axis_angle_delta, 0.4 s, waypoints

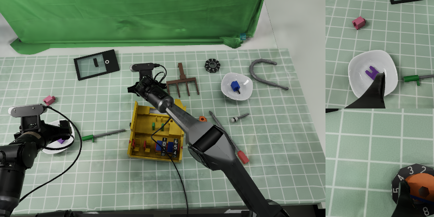R 490 59 36, 50 6 -86, 12 -99 0, 40. L 263 325 198, 64 8 -77, 12 -99 0, 76. Camera -1 -1 860, 44 0 -90, 0 -100 0

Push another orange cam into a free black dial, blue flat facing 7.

right position: 0.1 0.1 0.3; rotation: 0.12 -0.99 0.11 0.4; gripper: 5.5
left position: 0.0 0.0 0.0; gripper: 7.7
